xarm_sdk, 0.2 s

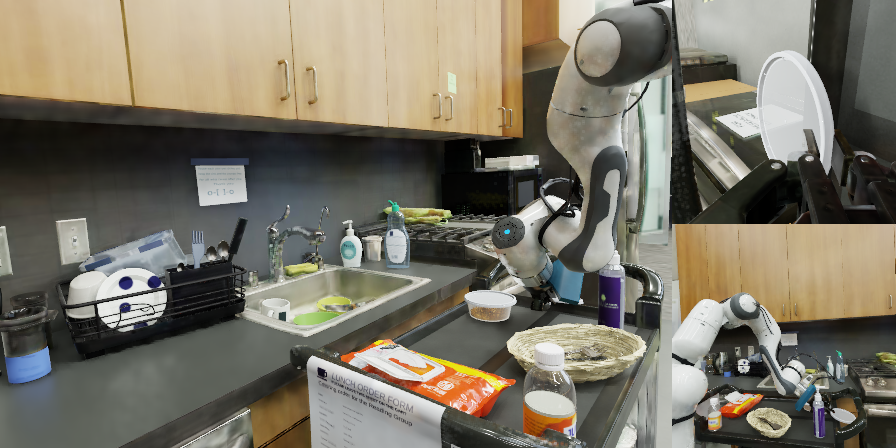R 605 -243 36, 29 -73 -61, -23 57 -79, 15. Camera -110 636 377, 92 -39 -12, -39 -92 -6
arm.set_servo_cartesian([605.0, -243.5, 36.4, -127.8, -0.2, -157.9])
arm.set_gripper_position(147)

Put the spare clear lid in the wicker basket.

arm.set_servo_cartesian([602.0, -244.7, 63.4, -127.8, -0.3, -158.0])
arm.set_gripper_position(0)
